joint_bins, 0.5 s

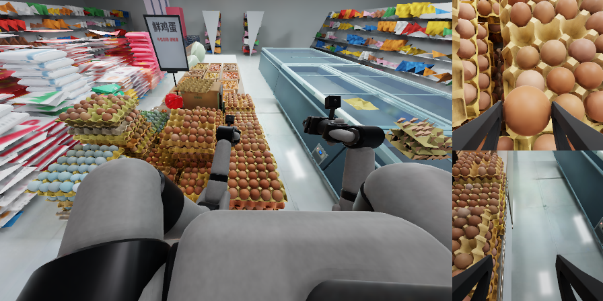R joints 7 21 27 -145 36 71 6, 546 -319 421, 91 -7 -41, -8 -100 0, 60. L joints 4 -14 -17 -115 -15 72 3, 608 46 274, 72 -8 -69, -13 -99 -2, 46. Torso joints 700. Base. Camera 62 62 738, 70 0 -72, 1 -100 1

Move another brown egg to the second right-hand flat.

128 128 128 128 128 128 128 169 133 119 127 135 117 126 121 116 128 128 128 128
